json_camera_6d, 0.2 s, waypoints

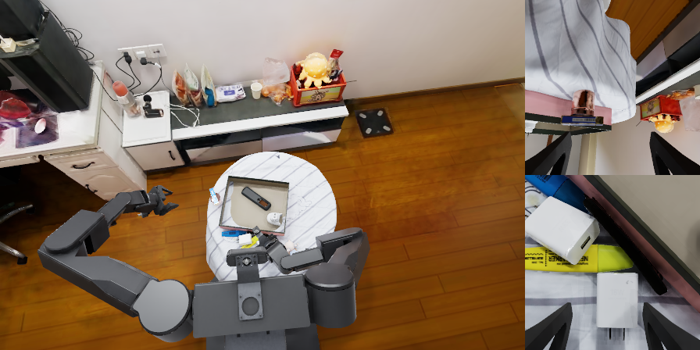R 2 300 1183, -28 9 96, 78 -56 28, 58. L -386 106 1199, 56 3 83, -52 -77 37, 64. Camera 1238, -1 -43 -90
{"right": {"position": [0.002, 0.300, 1.183], "rotation": [-0.566, -0.820, -0.087, 0.776, -0.565, 0.280], "gripper": 0.058}, "left": {"position": [-0.386, 0.106, 1.199], "rotation": [-0.649, 0.638, 0.414, -0.519, -0.769, 0.372], "gripper": 0.064}}

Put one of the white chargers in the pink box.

{"right": {"position": [0.005, 0.300, 1.200], "rotation": [-0.565, -0.820, -0.096, 0.783, -0.569, 0.250], "gripper": 0.058}, "left": {"position": [-0.385, 0.106, 1.199], "rotation": [-0.655, 0.638, 0.405, -0.520, -0.769, 0.372], "gripper": 0.065}}
